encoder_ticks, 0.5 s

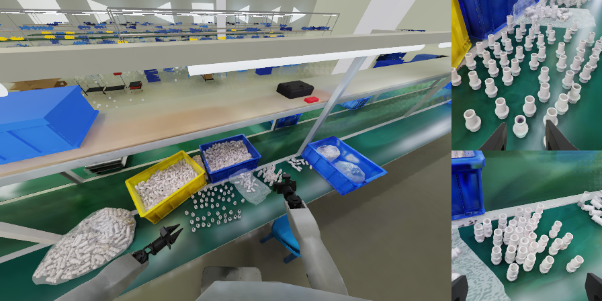R joints 8 -10 -1 91 -1 -20 -1, 600 -311 228, 89 -9 -44, -1 -99 17, 89. L joints -17 57 -40 -81 40 -39 15, 339 329 126, 71 -65 -28, -68 -74 0, 30. Torso joints -38. Base. Camera 157 61 981, 69 0 -72, 1 -100 1
2139,1939,2038,3089,2041,1816,2033,89,1858,2702,1588,1124,2502,1609,2222,30,-38,0,0,2048

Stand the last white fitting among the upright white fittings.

done
